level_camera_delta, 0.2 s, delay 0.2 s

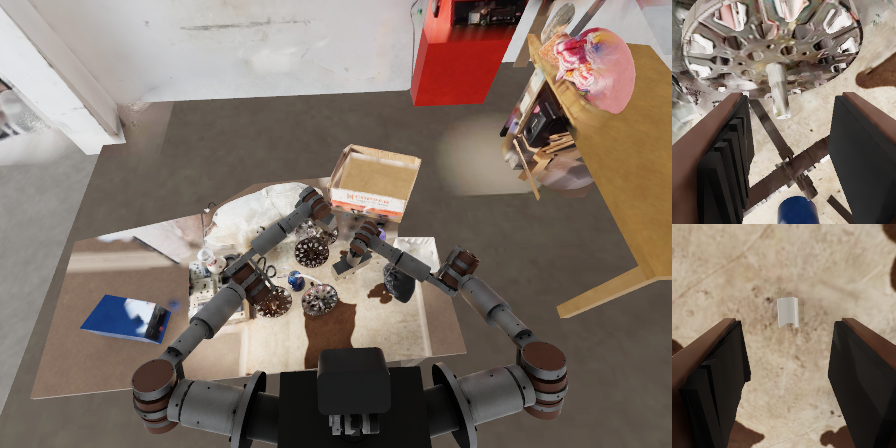R 17 1270 479, -11 99 7, 86 6 50, 34. L -90 1171 640, 7 99 15, 85 2 -53, 30. Camera 1336, -2 88 48, 100 2 0

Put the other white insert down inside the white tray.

R497510504499502498499 L502500499500500500499
